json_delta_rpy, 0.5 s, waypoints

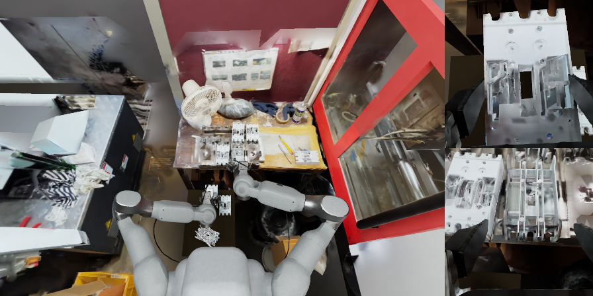R 585 -83 136, 69 2 -72, 3 -100 -1, 84. L 444 76 -54, 52 0 -85, 2 -100 1, 74. Camera 65 -26 1229, 49 3 -87, 1 -100 -2

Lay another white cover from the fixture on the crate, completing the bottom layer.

{"right": {"position": {"x": 1.3, "y": -0.9, "z": 1.8}, "rotation": {"roll": -0.1, "pitch": -0.2, "yaw": 0.0}}, "left": {"position": {"x": -16.2, "y": 2.7, "z": -109.2}, "rotation": {"roll": 0.6, "pitch": 1.5, "yaw": -1.1}, "grip": 0.33}}
